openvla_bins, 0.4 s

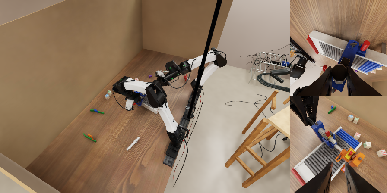R 83 -93 1284, -81 46 37, -20 -80 56, 23. L -50 27 1233, 43 32 84, -85 -17 50, 22. Camera 1046, 0 -70 -72

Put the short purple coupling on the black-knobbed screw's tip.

126 98 151 135 137 110 94 128 128 128 128 128 128 0
